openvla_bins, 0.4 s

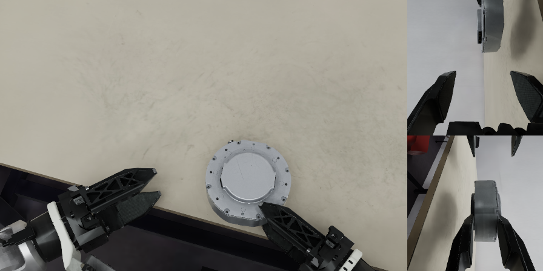R 70 88 627, -75 -59 30, -2 -44 -90, 28. L -60 57 625, 88 -42 20, -1 41 91, 66. Camera 681, 0 -40 -92

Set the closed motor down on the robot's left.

116 119 129 128 122 114 0 128 128 128 128 128 128 203
